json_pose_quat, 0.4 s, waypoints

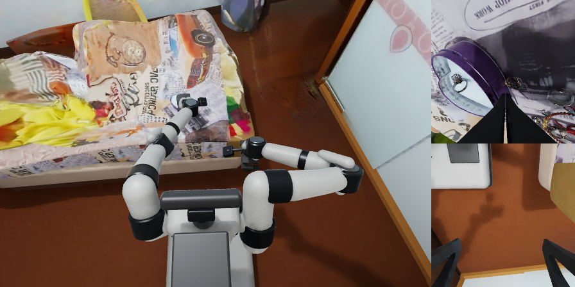R 294 -180 118, -4 0 -100, 100 -2 -4, 89. L 636 117 34, 37 21 -90, -90 -14 -40, 1. Camera -156 -25 1171, 45 -2 -89, -3 -100 0
{"right": {"position": [0.294, -0.180, 0.118], "rotation": [0.014, -0.712, -0.701, 0.012], "gripper": 0.089}, "left": {"position": [0.636, 0.117, 0.034], "rotation": [0.205, -0.752, 0.622, -0.077], "gripper": 0.001}}

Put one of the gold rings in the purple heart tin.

{"right": {"gripper": 0.090}, "left": {"position": [0.634, 0.112, 0.032], "rotation": [0.201, -0.750, 0.626, -0.077]}}
